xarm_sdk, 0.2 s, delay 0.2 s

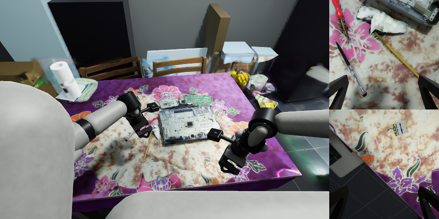R 349 -177 129, 7 8 -99, 81 -59 0, 89. L 522 165 89, 12 -18 -98, -82 -57 0, 90. Base. Camera 66 58 695, 69 0 -72, 0 -100 0
right.set_servo_cartesian([349.3, -177.0, 129.3, 179.8, -6.2, 54.0])
right.set_gripper_position(843)
left.set_servo_cartesian([522.5, 164.6, 89.3, 179.9, -12.3, -55.2])
left.set_gripper_position(846)
base.move(0.0, 0.0, 0.0)

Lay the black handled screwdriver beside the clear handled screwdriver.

right.set_servo_cartesian([349.5, -177.3, 129.1, 179.8, -6.2, 54.0])
left.set_servo_cartesian([522.4, 164.3, 89.4, 179.9, -12.4, -55.1])
left.set_gripper_position(843)
base.move(19.7, -1.8, 0.0)
